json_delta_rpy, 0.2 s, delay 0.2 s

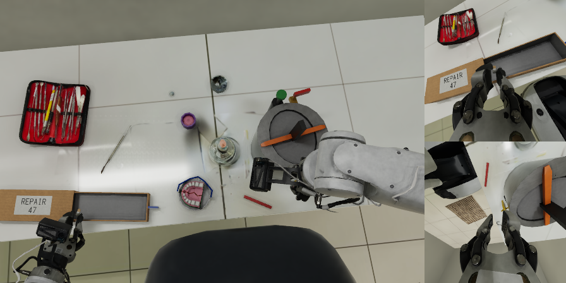R 281 -200 194, 3 9 -100, 96 -26 0, 20. L 260 362 72, 85 -22 -48, -35 -91 -21, 7. Camera 188 6 993, 26 -3 -97, -10 -100 0

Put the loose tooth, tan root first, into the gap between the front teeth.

{"left": {"position": {"x": 5.4, "y": -22.8, "z": 2.6}, "rotation": {"roll": 5.1, "pitch": 3.7, "yaw": -4.5}, "grip": 0.02}}
